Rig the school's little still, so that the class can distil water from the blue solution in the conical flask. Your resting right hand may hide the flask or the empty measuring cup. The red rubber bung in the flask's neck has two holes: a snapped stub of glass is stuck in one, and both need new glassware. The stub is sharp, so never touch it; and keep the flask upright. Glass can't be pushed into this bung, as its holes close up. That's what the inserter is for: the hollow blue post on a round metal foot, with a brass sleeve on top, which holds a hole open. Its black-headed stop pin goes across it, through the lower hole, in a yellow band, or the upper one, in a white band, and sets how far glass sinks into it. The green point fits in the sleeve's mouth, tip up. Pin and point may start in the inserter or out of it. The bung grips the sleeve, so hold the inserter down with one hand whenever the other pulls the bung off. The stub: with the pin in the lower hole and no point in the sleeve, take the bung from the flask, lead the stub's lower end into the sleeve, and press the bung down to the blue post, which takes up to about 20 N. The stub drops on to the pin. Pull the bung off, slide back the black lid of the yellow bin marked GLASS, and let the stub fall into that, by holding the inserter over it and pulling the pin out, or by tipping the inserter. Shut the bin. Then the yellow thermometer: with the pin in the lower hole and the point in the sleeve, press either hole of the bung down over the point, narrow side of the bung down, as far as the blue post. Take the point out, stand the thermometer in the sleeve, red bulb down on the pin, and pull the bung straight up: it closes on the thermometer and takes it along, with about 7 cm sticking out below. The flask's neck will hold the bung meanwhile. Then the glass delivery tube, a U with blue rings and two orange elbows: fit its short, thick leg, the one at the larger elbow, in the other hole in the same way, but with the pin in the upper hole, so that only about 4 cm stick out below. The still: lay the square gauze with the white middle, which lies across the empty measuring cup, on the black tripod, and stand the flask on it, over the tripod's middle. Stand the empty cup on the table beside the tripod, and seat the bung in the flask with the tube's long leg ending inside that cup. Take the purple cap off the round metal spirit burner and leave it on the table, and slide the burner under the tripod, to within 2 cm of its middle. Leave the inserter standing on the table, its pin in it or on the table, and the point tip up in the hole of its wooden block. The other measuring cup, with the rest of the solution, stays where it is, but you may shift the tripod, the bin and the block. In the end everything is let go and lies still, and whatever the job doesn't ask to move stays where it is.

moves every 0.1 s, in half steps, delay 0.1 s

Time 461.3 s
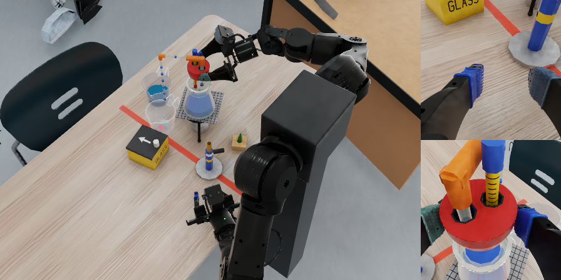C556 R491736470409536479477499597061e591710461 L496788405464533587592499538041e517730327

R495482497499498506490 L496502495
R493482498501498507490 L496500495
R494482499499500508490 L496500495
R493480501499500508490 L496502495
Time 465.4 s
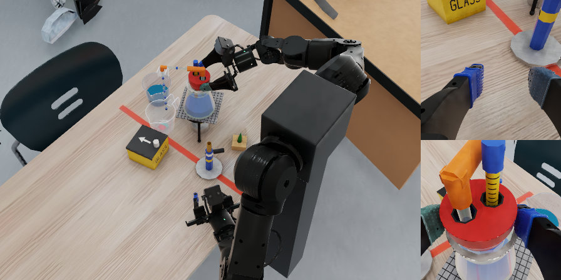C556 R492746470410536477475500597061e589713460 L496788404464533587592500538041e517730326

R490488498498500510490
R492492496499500508490
R495498497499500506490e495490507
R495498497e496488508
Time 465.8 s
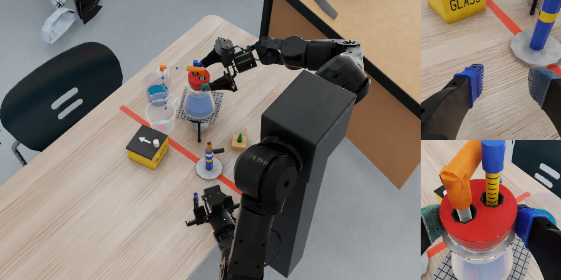C556 R491748470409535477475500597061e588713461 L496788404464533587592500538041e517730326

R497498500500498503490
R499502498
R500506500
R500506500
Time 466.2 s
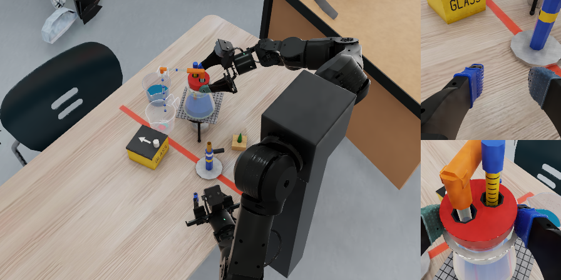C556 R491748470409533475474500597061e587712461 L496788404464533587592500538041e517730326

hold
hold
hold
R497492500500502500517
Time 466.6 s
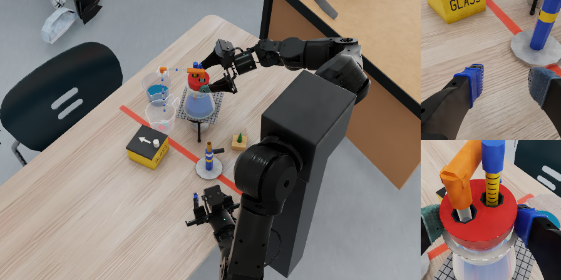C556 R491748470409533475474500597061e587712461 L496788404464533587592500539041e517730326

R496482498500500500517
R496484495500498500514
R496484495
R525474505
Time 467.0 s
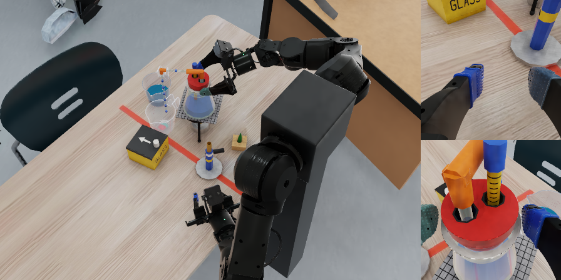C556 R491749470410535476475500597077e589711461 L496788404464533587592500539041e517730326

R551466512
R540474511
R537474514498508504500
R545466518498514507500
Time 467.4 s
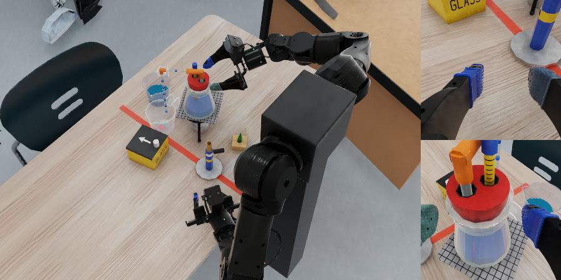C556 R499746472409535477476500597077e595705461 L496788404464533587592500539041e517730326

R555468530500520503500
R544470526498520504500
R532474518499516506500
R516480507501508504500
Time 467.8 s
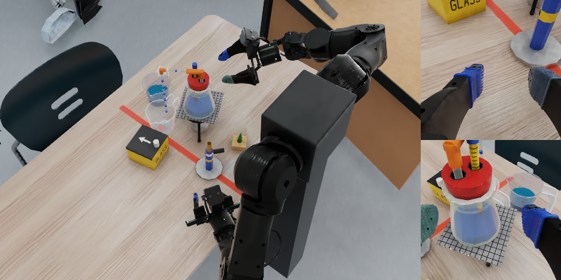C556 R510743479407536491491500600077e602698459 L496788404464533587592500539041e517730326

R511478507499506506500
R512476508499508506500
R513480510500510503500
R509480505498506504500
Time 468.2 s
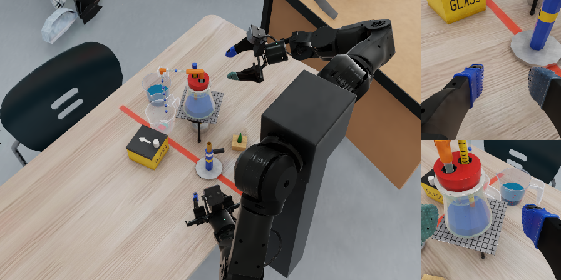C556 R513742481407537497497499600077e604695459 L496788404464533587592500539041e517730326

R508482504499504506500
R507482505499506506500
R508482504498506504500
R507482502498506504500
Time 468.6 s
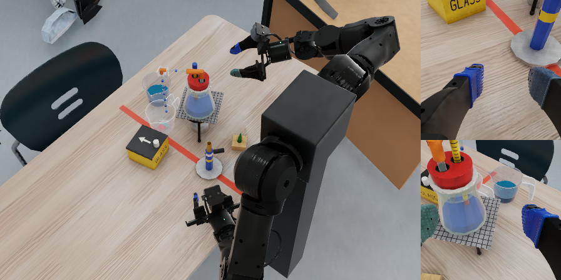C556 R516741483407536501501499600077e605692458 L496788404464533587592500539041e517730326

R503486500
R496488495
R496488495
R496488495
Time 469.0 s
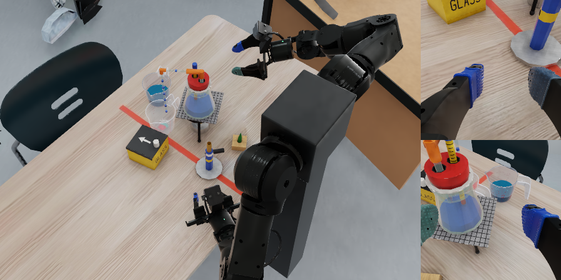C556 R516740483407536503503499600077e606690458 L496788404464533587592500539041e517730326

R496488495
R496488495
R497488497
R496492498
R497496500
R499496498
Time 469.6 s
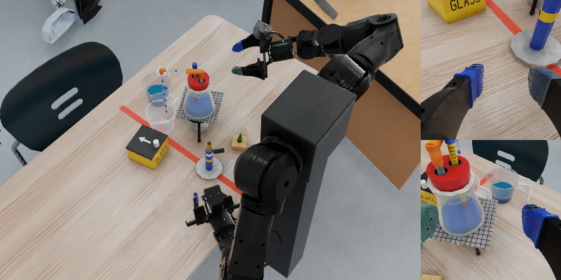C556 R516739483406535503503500600077e606690458 L496788404464533587592500539041e517730326

R499496498
R497496500
R497496500
R497496497
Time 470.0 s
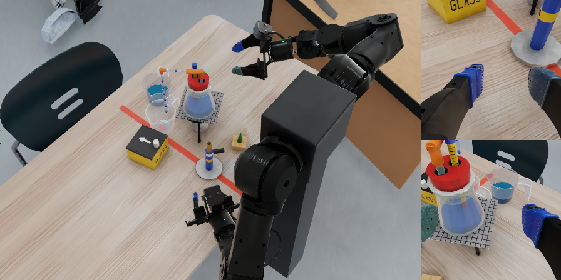C556 R516739483406535503503500600077e606690458 L496788404464533587592500539041e517730326

R497496497
R497496500
R496496498
R497496500
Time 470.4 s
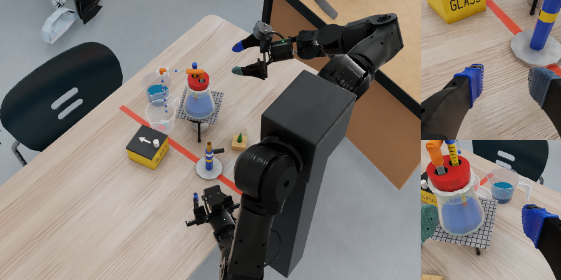C556 R516739483406535503503500600077e606690458 L496788404464533587592500539041e517730326

R499496498
R499496498
R497496500
R497496500
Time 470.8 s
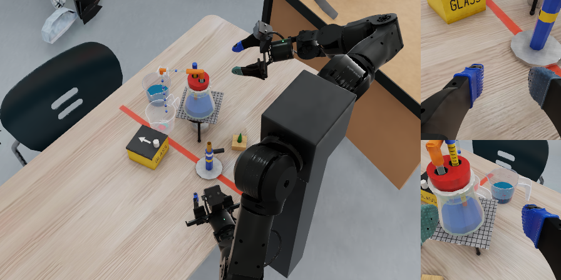C556 R516739483406535503503500600077e606690458 L496788404464533587592500539041e517730326

R497496500
R497496497
R497496497
R497496500
R497494500
R497496500
R497496500
R497496500
R497496500
R496496498
R499496498
R499496498
done
